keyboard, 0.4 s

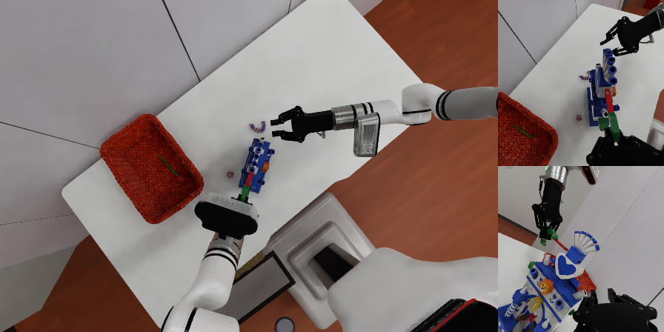R 67 603 152, -98 15 -11, -18 -61 77, 23. L -17 598 -26, 15 87 47, 95 1 -32, 10. Camera 825, 0 100 9, 100 0 0

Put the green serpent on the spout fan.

L> f1 w1 i1 x10
